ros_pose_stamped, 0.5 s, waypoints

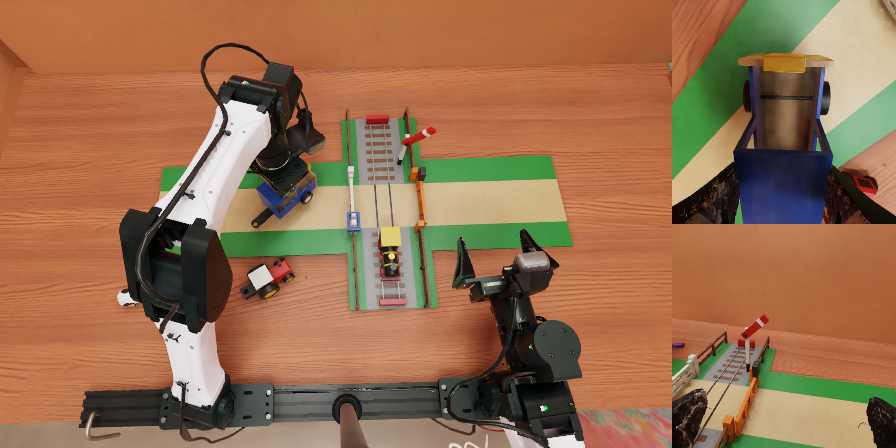R 245 -226 183, 99 9 -5, 9 -99 5, 96. L 396 131 115, 1 -1 -100, -71 -70 0, 52. Camera 61 35 795, 34 -1 -94, -3 -100 0
right_pose: {position: {x: 0.2445, y: -0.2261, z: 0.1827}, orientation: {x: -0.722, y: -0.049, z: -0.690, w: 0.015}}
right_gripper: {position: 0.0961}
left_pose: {position: {x: 0.3959, y: 0.1305, z: 0.1149}, orientation: {x: 0.922, y: -0.387, z: 0.006, w: 0.003}}
left_gripper: {position: 0.0520}

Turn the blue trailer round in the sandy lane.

right_pose: {position: {x: 0.2445, y: -0.2261, z: 0.1830}, orientation: {x: -0.721, y: -0.049, z: -0.691, w: 0.015}}
left_pose: {position: {x: 0.3877, y: 0.2028, z: 0.1318}, orientation: {x: 0.996, y: 0.091, z: 0.014, w: 0.008}}
left_gripper: {position: 0.0420}
